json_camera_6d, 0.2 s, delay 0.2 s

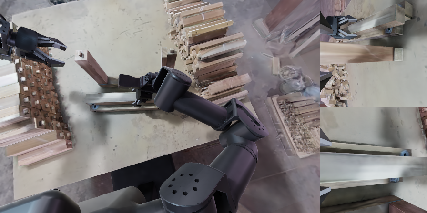R -122 -44 672, -55 23 80, -4 -97 25, 62. L -365 -191 520, 71 14 69, -5 -97 25, 60. Camera 725, 1 -25 -97
{"right": {"position": [-0.122, -0.044, 0.672], "rotation": [-0.834, -0.104, -0.542, -0.044, -0.967, 0.253], "gripper": 0.062}, "left": {"position": [-0.365, -0.191, 0.520], "rotation": [-0.702, 0.212, 0.680, -0.049, -0.967, 0.251], "gripper": 0.060}}

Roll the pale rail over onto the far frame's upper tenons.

{"right": {"position": [-0.128, -0.043, 0.681], "rotation": [-0.834, -0.101, -0.543, -0.045, -0.967, 0.250], "gripper": 0.022}, "left": {"position": [-0.365, -0.191, 0.520], "rotation": [-0.703, 0.212, 0.679, -0.049, -0.967, 0.251], "gripper": 0.060}}
